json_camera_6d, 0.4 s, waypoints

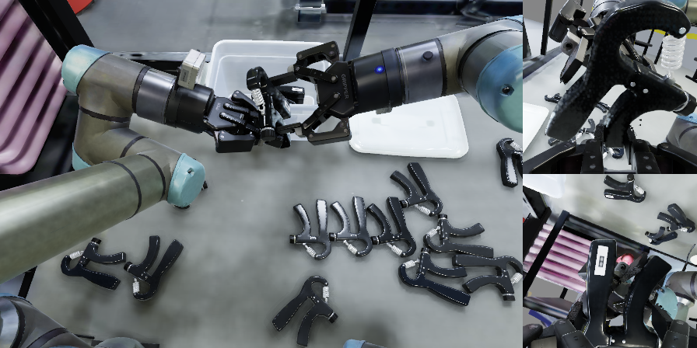R 25 -103 484, -92 15 35, 10 98 -16, 74. L 23 -64 522, 95 30 12, -14 72 -68, 25. Camera 765, -2 -48 -88
{"right": {"position": [0.025, -0.103, 0.484], "rotation": [0.367, 0.108, 0.924, 0.105, 0.982, -0.156], "gripper": 0.074}, "left": {"position": [0.023, -0.064, 0.522], "rotation": [0.291, -0.625, -0.725, -0.137, 0.722, -0.678], "gripper": 0.025}}

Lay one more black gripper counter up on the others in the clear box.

{"right": {"position": [0.022, -0.105, 0.482], "rotation": [0.368, 0.104, 0.924, 0.107, 0.982, -0.153], "gripper": 0.073}, "left": {"position": [0.027, -0.063, 0.520], "rotation": [0.294, -0.626, -0.723, -0.135, 0.721, -0.679], "gripper": 0.000}}
